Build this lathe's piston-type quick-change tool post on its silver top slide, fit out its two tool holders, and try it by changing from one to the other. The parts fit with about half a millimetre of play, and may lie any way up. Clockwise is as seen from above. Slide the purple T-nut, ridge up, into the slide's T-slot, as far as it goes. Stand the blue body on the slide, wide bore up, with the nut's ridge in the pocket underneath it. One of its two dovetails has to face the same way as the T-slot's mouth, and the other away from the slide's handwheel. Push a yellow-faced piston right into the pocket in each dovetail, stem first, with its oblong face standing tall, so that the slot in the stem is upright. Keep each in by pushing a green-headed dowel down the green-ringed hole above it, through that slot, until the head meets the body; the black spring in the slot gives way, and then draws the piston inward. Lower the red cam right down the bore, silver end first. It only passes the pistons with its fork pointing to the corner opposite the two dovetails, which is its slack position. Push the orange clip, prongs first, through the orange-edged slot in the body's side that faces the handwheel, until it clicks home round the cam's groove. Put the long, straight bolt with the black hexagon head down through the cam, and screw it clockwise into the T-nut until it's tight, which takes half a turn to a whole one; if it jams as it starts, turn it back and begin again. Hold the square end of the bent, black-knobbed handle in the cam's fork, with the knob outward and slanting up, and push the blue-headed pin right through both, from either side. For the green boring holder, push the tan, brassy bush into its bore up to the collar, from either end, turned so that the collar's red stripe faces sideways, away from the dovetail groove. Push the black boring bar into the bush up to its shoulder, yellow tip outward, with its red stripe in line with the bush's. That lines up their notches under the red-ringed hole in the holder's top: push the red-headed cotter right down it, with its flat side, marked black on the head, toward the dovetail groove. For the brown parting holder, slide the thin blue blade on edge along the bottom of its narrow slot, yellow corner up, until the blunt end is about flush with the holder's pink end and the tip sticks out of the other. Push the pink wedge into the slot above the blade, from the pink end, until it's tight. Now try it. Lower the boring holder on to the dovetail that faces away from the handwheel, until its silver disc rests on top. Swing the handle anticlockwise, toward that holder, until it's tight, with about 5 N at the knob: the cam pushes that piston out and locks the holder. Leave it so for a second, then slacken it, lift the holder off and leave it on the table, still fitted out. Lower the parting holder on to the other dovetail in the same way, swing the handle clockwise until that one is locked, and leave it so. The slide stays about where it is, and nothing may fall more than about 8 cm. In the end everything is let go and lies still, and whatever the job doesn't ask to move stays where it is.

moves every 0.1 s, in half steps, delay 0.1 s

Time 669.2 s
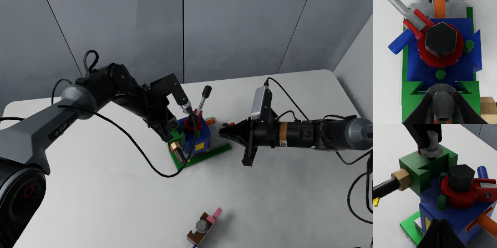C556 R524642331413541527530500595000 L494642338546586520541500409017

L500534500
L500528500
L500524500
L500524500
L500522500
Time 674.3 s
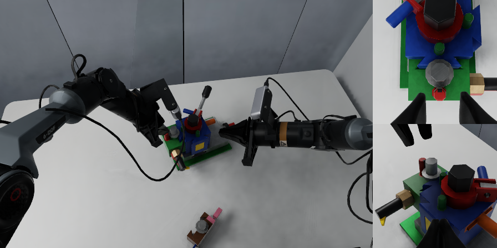C556 R524642331413541527530500595000 L488643335545587519541499409028

hold
hold
hold
R496494530499512494540 L511484489505496491500
R492488559496524487540 L523466481509492481500
R491486565496526485540 L523464481511490479500
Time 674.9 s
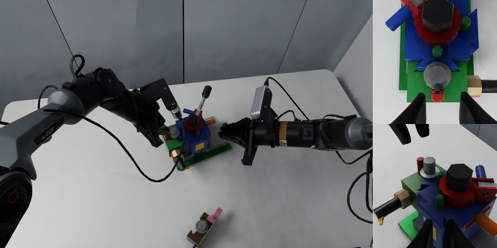C556 R524643333415543529532500595020 L489641334547586520542499409028

R492486578496532485521 L519462480513486478500
R493488584496536485508 L517460476513482476500
R495490568498530488500 L513470480510486483500
R497496568493534489500 L507468479511482481500
R496500572491538489500 L502468472513478481500
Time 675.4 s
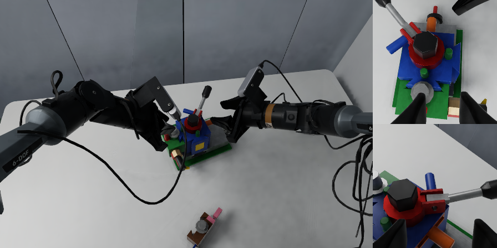C556 R523641347427552544550498586052 L492632330557575533550499413028

R496500578490546487500 L491468464513472480500
R496496578489550489500 L483468463513468480500
R497496568489550490500 L471476462511464481500
R498496558489548490500 L463486463510464485500
R501498540491536493500 L471494474505474491500
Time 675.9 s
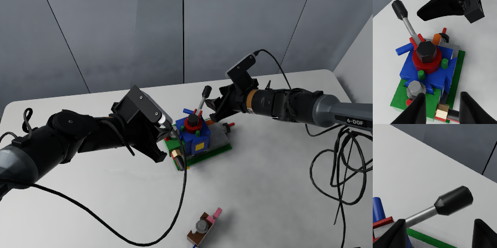C556 R522641361446560559573498569052 L490625323559563551567498425028

R500496532491536495500 L483502488503486496500
R498492530490540497500 L495504495
R497490526488546496500 L499508496
R495490520486550496500 L499508496
R497492510484550496500 L499508496
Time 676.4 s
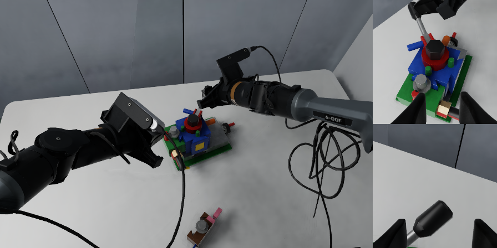C556 R521641367465566567588498547052 L487624321556560557573498431028

R496492501484550498500 L501506496
R497494494484548498500 L500504498
R495494489486546498500
R498494488490536499500
R498500488490532499500
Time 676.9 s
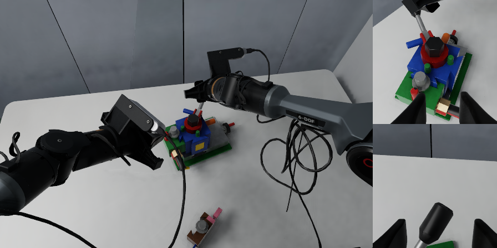C556 R519641367488573567598500518052 L487625320556560557573498431028

R497504490490532499500
R497506492490534499500
R499502492494524499500
R503496494498514500500
R502492498500508500500
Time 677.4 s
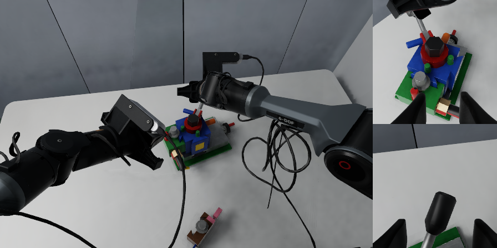C556 R518643365499577564600501500052 L487625320556560557573498431028

R502492500
R500490500
R500492498
R500494498
R500496500
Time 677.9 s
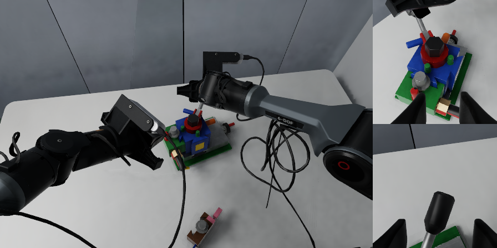C556 R518642365500577564600501498052 L487625320556560557573498431028

hold
hold
hold
hold
R502514514
R503528527
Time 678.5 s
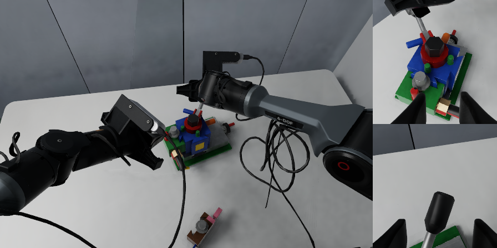C556 R518642365501577564600501498052 L487625320556560557573498431028

R503540537
R504542543
R500534542
R499526538
R497514526504498503494
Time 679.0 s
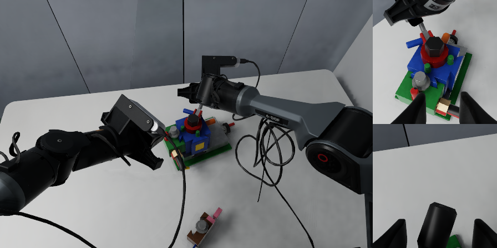C556 R519650370503578562600499496052 L487625320556560557573498432028

R498502516504498503494
R498496512
R497494510
R497494510
R499496508
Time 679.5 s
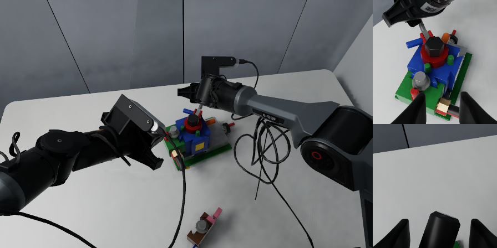C556 R518652372503578563600499496047 L487625320556560557573498432028

R468496512502486502500
R440496512502476500500
R438496508500476500500
R433500501500472500500
R424500494498466500500
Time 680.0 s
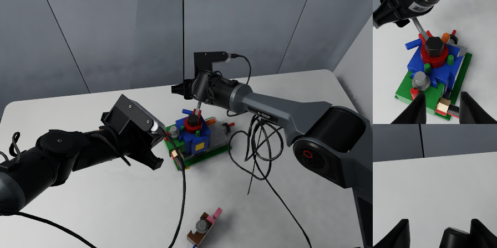C556 R512651376496576564600500506047 L487625320556560557573498432028

R411500486500460500500
R408500478498458500500
R409500468498458502500
R414500462500458502500
R419498455499460504500
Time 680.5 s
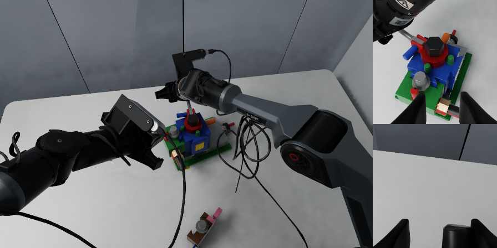C556 R497651374481577561595499530047 L487625320556560557573498432028

R423498454499464506500
R433496455499470506500
R452498465499480504500
R462498467497484504500
R466500467497484504500
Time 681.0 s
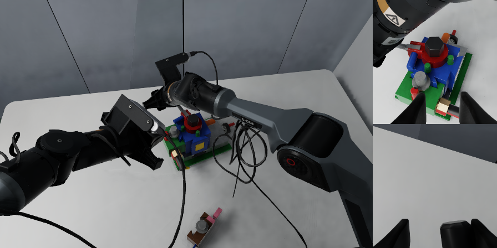C556 R487651368469576556588501548047 L487625320556560557573498432028

R464500465497484504500
R466500465497484504500
R467500463497486506500
R467498461497486506500
R467498461495488505500
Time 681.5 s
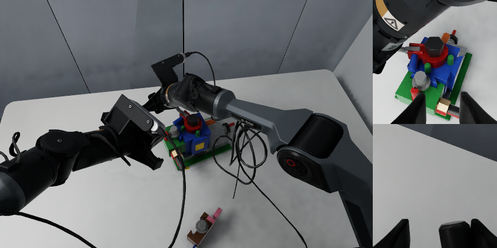C556 R485651366465576554584500554047 L487625320556560557573498432028

R467500461495490505500
R467500461495492507500
R467500463495494507500
R469498464495494507500
R469500464495494507500
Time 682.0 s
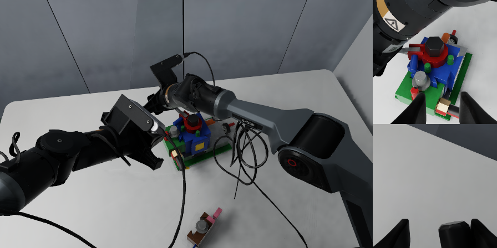C556 R484651365463576553583501556047 L487625320556560557573498432028

R469500464495494505500
R470500466495494505500
R470500466495494505500
R472500468495494505500
R477500473497496504500
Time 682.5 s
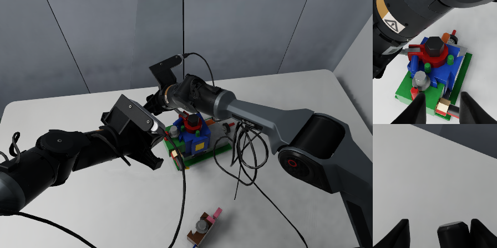C556 R483651364462576552582502557047 L487625320556560557573498432028

R481500475
R483500480
R486502482
R486502484
R488502484
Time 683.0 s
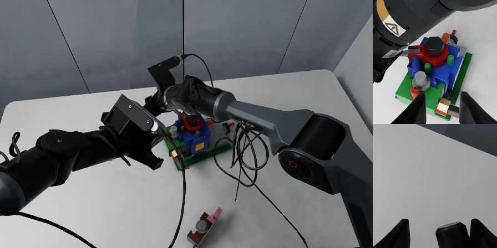C556 R482651363460576552581503558047 L487625320556560557573498432028

R488500484
R488502484
R488502484
R490500487
R491502489
R491502489
R493502489
R493500491
R495502491
R495502493
R495502493
R495502493
R495502493
R495502493
R495502493
R495502493
R497502494
R497502494
R497502494
R497502494
R508504499501496494500
R522506505504494488500
R523506509504496488508
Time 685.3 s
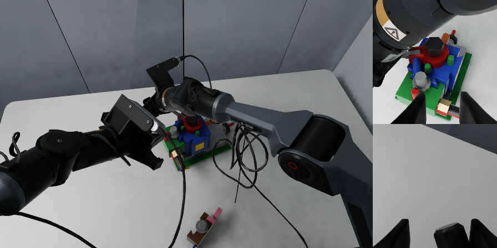C556 R481651362460576551581503559047 L487625320556560557573498432028

R523506511501502490508
R522504515501504494500
R526504518501504494500
R526504518501504494500
R526504518501504494500
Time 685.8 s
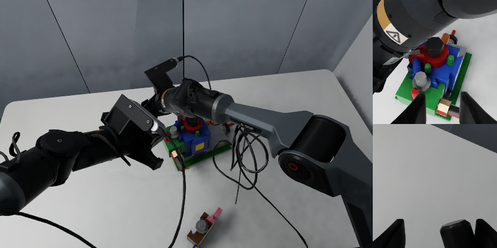C556 R480651361460576551580502560054 L487625320556560557573498432028

R526504518501504494500
R526504518501504494500
R524504517501504494500
R522502517501504494500
R520500517
R516496518
R510494517
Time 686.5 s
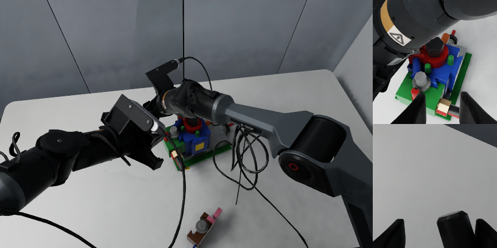C556 R482652360462578550580500560054 L487625320556560557573498432028

R506494513
R505496511
R503496508
R499496504
R498496502
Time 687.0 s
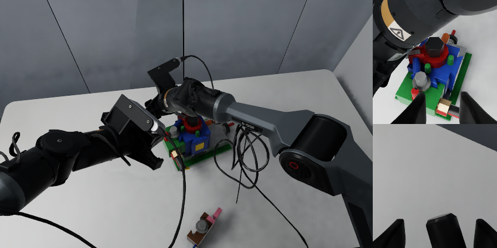C556 R483652362463577551581500559054 L487625320556560557573498432028

R498498500500500500488
R498498500500500500488
R498502500500500500493
R500502498
hold
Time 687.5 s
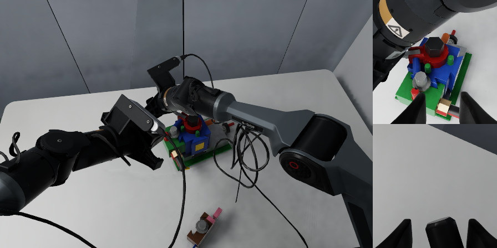C556 R483651362462577552581500559043 L487625320556560557573498432028

hold
R522504519498510500500
R545504540498522500500
R547504543498524500500
R558502546500530500500
R568504547500534500500
R592504555498542500500
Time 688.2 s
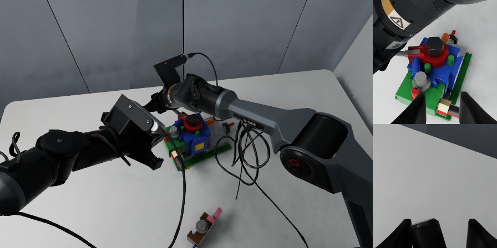C556 R487651366467577555586501550043 L487625320556560557573498432028

R609504559498546498500
R617504548499548496500
R602502526498544498500
R586500507498542500500
R581498497500540500500
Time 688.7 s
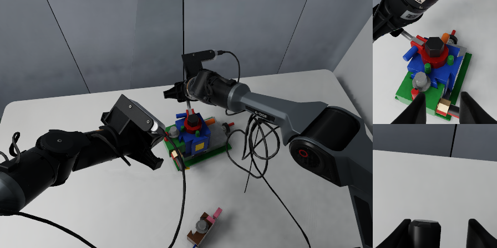C556 R506652375486577562598500522043 L487625320556560557573498432028

R580498486500540500500
R581498481500542500500
R546498488500526500511
R513498494500512500511
R496482485500502498507
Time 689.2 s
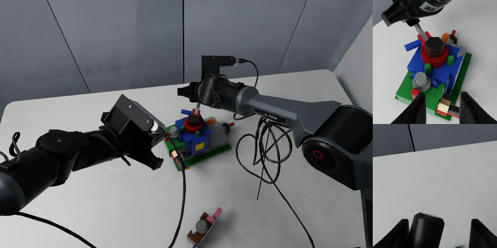C556 R518652373500577564600501499050 L487625320556560557573498432028

R497466473
R498448455
R500434441
R500456454
R502480470
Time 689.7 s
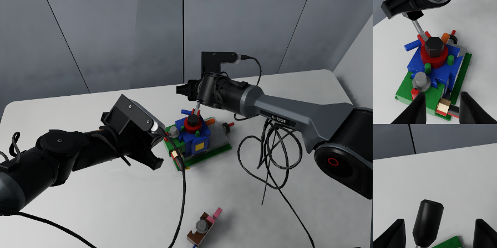C556 R517643368500576565600501499053 L487625320556560557573498432028

R504500484
R506508489
R503506490
R503504490
R503502492
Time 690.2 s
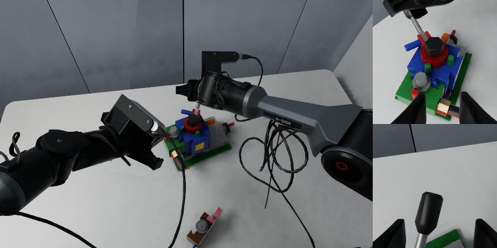C556 R517642366501576565600501498053 L487625320556560557573498432028

R501500494
hold
hold
hold
hold
R497490496500484500500 L516506518497514506515
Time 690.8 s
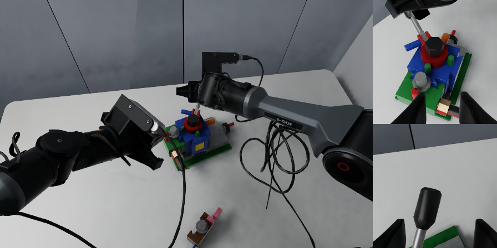C556 R518642365501577564600500498053 L487625320556560557573498432028

R493478491502470502500 L532512534494528513515
R490476487506458503500 L536522545489538521508
R484476486509452507500 L531534542485540524500
R487484480511452508500 L513548540480536528500
R487488476513452508500 L499558538478532531500
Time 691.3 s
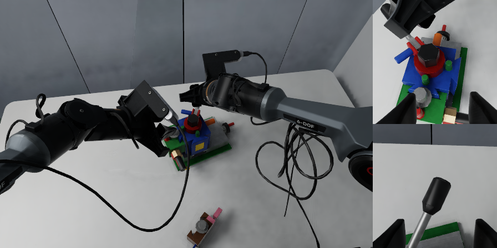C556 R517639361487576564598500520053 L492628328558569543558502418043

R486494472513452510500 L481566538477528535500
R486496468515452510500 L469570538477524539500
R487500462515454510500 L473550523484514528500
R487502458517454512500 L483526510490506515500
R490506452518454515500 L492508501495502505500
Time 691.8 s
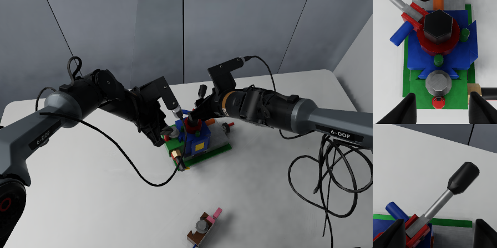C556 R516640353464571561587502550053 L489640335548585523542501409043

R491506448518452515500 L496500501
R494508441520454517500 L496500501
R494510437522454519500 L496502501
R498508435521460521500 L496500501
R502504442519466523500
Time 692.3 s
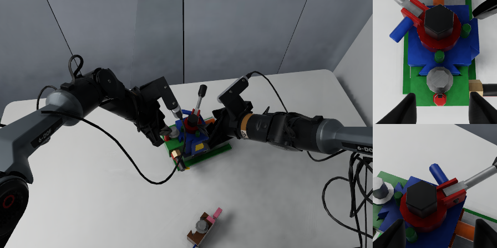C556 R516644340440562551566501575053 L489640335547586522542501409043

R500498452517472520500
R501496464513480520500
R502496470512486518500
R501496476512488516500
R502496482510492513500
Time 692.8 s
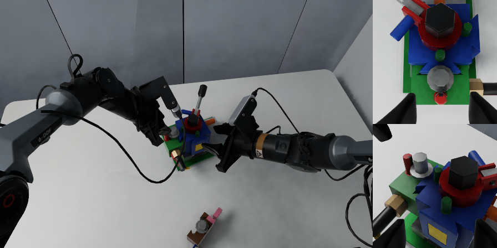C556 R518646329427551545552500585053 L489640335546586522542501409043

R502498486508494513500
R504500488505496511500
R503504490505496511500
R503504490503496508500
R503504492503496508500
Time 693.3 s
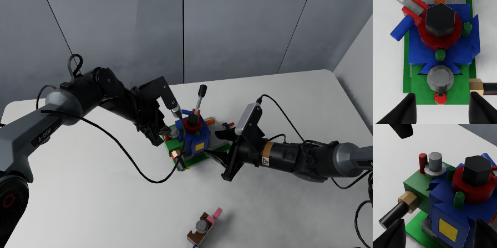C556 R518646326422545543548499588053 L489640335546586522542501409043

R501502496501498508500
R498502500501498506500
hold
hold
hold
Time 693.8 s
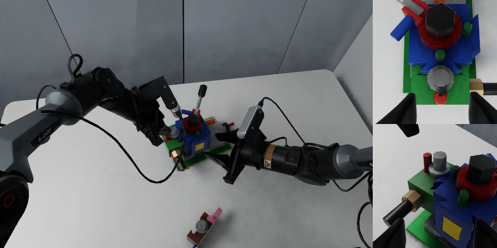C556 R519646324421543543547498588053 L489640335546586522542501409043

L512518504500498500494
L519532509500498500494
L523540509
L525536509
L525528507503500496493
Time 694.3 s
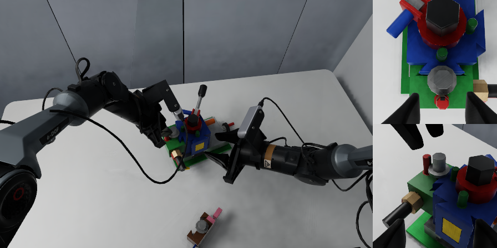C556 R519646325420542543547499588053 L489645336545587521542500409038

L524522505503500496493
L522518505
L520516503
L518516502
L518516504
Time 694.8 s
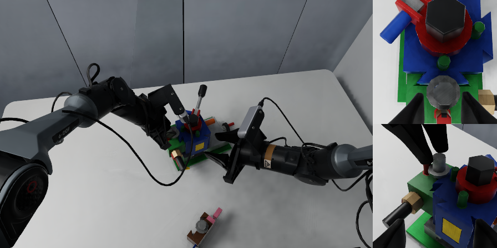C556 R519646325420542543547499588053 L492649337546586521543499410031

L516510504
L516508502
L516504502
L514502502
L512500502
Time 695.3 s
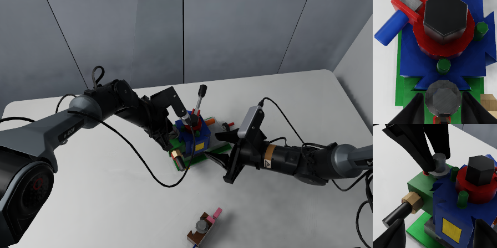C556 R519646325420542543547499588053 L493652337546586521543499410031

L510498501504502499470
L510498501504502499470
L510500501504500499484
L510500503504500499485
L508498503504500499485
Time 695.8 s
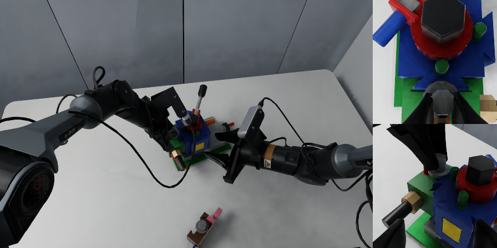C556 R519646325420542543547499588053 L493652337546586521543499410017

L508500503
L508500503
L508500503
L508498503
L508498503
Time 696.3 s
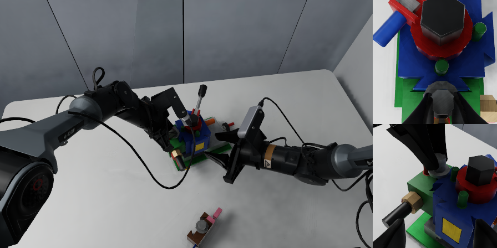C556 R519646325420542543547499588053 L493652337546586521543500410017

L508500503
L508500503
L508500503
L508500503
L508498503
L508500503
L508500503
L508498503
L508498503
L508496503
L508492503
L508486503
L508480503
L508470501
L508460501
L506462501
L506464501
L506466501
L506466501
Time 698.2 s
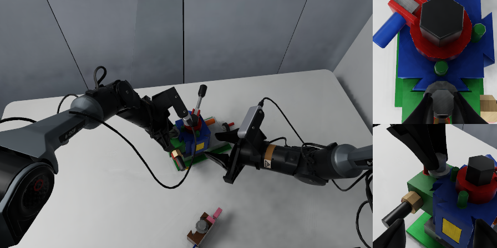C556 R519646325420542543547499588053 L493652337545587521543500410017

L506466501
L506466501
L506470503
L504478503
L504486501
L504492503
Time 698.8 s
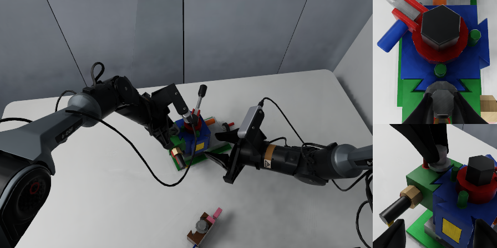C556 R519646325420542543547499588053 L494648337545586521542500409017

L504494503
L504496503
L504496503
L502496502
L502496502
L502498502
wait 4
L500488500
L500478500
L500466500500500500490
L500460500
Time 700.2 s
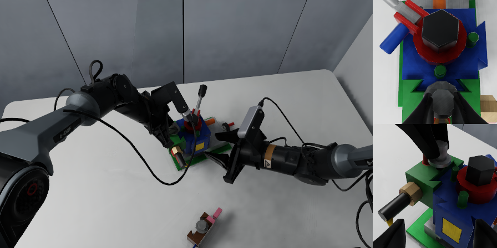C556 R519646325420542543547499588054 L494646337546586521542500409017

L500460498
L498462498
L498464498
L496468497
L496482499
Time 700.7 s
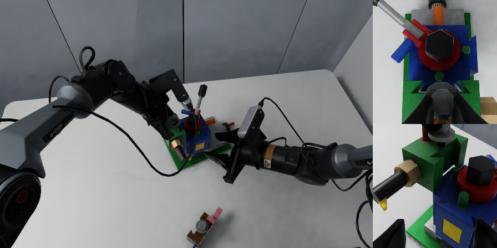C556 R519646325420542543547499588054 L495636338548585522542500409017

L486506496495500505490
L479526493493500509490
L477534493491500509490
L477534493493500509490
L476532495493500509490
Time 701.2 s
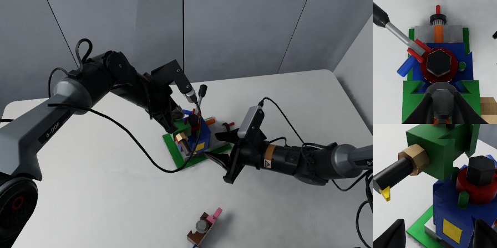C556 R519646325420542543547499588054 L497631338549584524542501409017

L478530495493500509490
L482528496495500507490
L486522496495500505490
L490512501
L496502501
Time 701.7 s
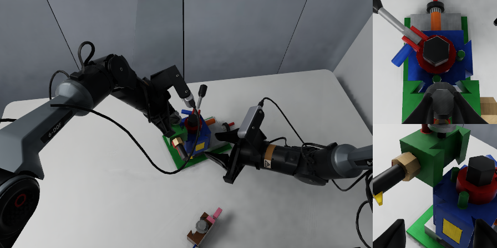C556 R519646325420542543547499588054 L495635337546586521542500409017

hold
hold
hold
L478484515502490498490
L456470530503480496490
L453466532503478496490
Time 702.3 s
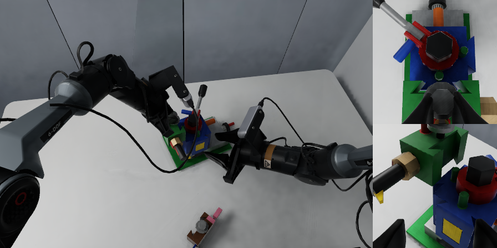C556 R519647325420542543547499588054 L493635338546586522544499410017

L445480537504474497490
L438500538504470497490
L432516541504468497490
L424524542504464497490
L424526542504464497490
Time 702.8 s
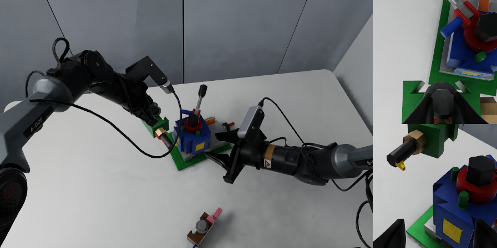C556 R519647325420542543547499588054 L480635344542586530559499420017

L424528538504464497490
L448520529504474497490
L446522525503474496490
L440526524503472496490
L426530525503466496490
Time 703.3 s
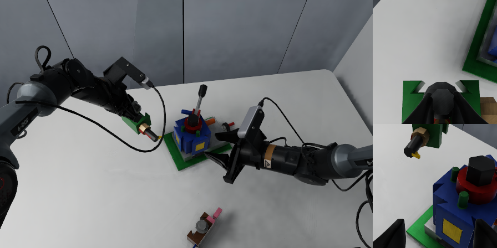C556 R519647325420542543547499588054 L467640349535585538574500432017

L443524521503474496490
L441524518504474499490
L437528518504472499490
L425534518504468499490
L439528516504474499490
